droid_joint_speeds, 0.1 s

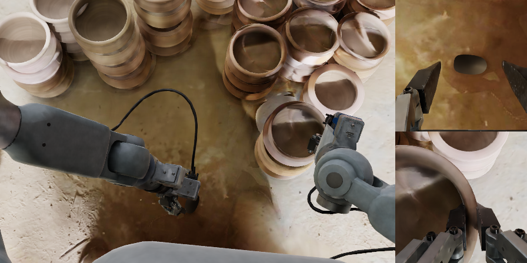R joints -39 37 -35 110 97 -11 64, 422 -245 186, 49 -12 -87, -21 -98 2, 12. L joints -8 -57 108 -93 -44 11 8, 273 55 76, -6 -42 -90, -99 15 0, 66. Camera 100 20 1197, 29 3 -96, 10 -100 0

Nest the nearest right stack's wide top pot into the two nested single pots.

[-0.03, 0.04, -0.03, -0.10, -0.08, 0.04, -0.09, 1.00, 0.00, 0.00, 0.00, 0.00, 0.00, 0.00, 0.00, 0.34]
